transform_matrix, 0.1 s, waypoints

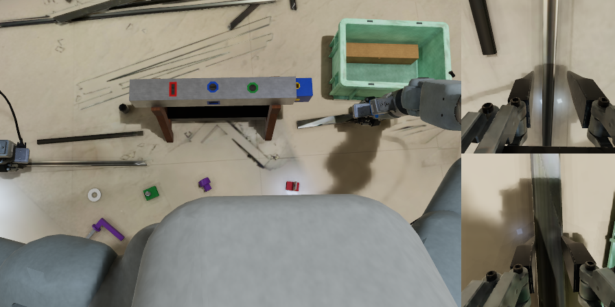R 409 -390 14, 8 27 -96, 99 12 12, 25. L 271 676 62, 0 0 -100, -100 0 0, 32. Camera 101 26 1196, 16 0 -99, -2 -100 0
right matrix: -0.147 0.986 0.080 0.409 0.954 0.120 0.275 -0.390 0.261 0.117 -0.958 0.014; gripper: 0.025
left matrix: -0.001 -1.000 -0.001 0.271 -1.000 0.001 0.003 0.676 -0.003 0.001 -1.000 0.062; gripper: 0.032

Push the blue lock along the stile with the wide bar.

right matrix: -0.147 0.986 0.083 0.409 0.954 0.119 0.275 -0.391 0.261 0.119 -0.958 0.013; gripper: 0.000
left matrix: 0.001 -1.000 0.006 0.271 -1.000 -0.001 0.000 0.677 0.000 -0.006 -1.000 0.062
